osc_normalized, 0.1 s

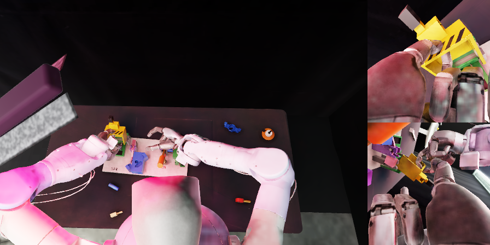R 452 100 140, -19 89 -42, -89 2 45, 67, tips -60 -50 201, -58 -130 203, -28 -74 101, -8 -76 93, 11 -84 84. L 514 269 132, 88 -34 -34, -38 -6 -92, 4, tips -41 89 189, -42 101 189, -28 79 96, -7 80 91, 12 87 82. Camera 74 -35 1201, 41 -1 -91, -3 -100 0

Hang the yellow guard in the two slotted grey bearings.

[0.000, 0.000, 0.000, 0.000, 0.000, 0.000, -0.48, 0.000, 0.000, 0.000, 0.000, 0.000, 0.000, 0.000, 0.000, 0.000, 0.000, 0.000, 0.000, 0.000, 0.000, 0.000, 0.003, -0.001, 0.004, 0.000, 0.000, 0.000, 0.71, 0.000, 0.000, 0.000, 0.000, 0.000, 0.000, 0.000, 0.000, 0.000, 0.000, 0.000, 0.000, 0.000, 0.000, 0.000]
